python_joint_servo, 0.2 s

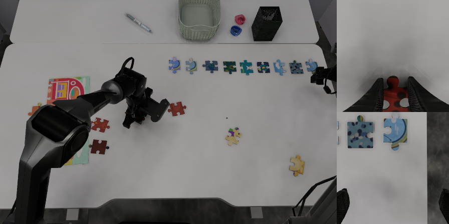R joints -28 136 -115 12 55 -35, 503 -528 81, 37 1 -93, 3 -100 0, 99. L joints -32 129 -90 -2 54 89, 370 86 13, -3 -5 -100, -89 46 0, 24. Camera -5 0 863, 42 0 -91, 3 -100 2
right.servo_j([-0.497, 2.368, -2.005, 0.207, 0.962, -0.616])
right.gripper.move(0.099)
left.servo_j([-0.551, 2.245, -1.573, -0.032, 0.943, 1.550])
left.gripper.move(0.024)

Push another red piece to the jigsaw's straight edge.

left.servo_j([-0.498, 2.238, -1.551, -0.039, 0.934, 1.585])
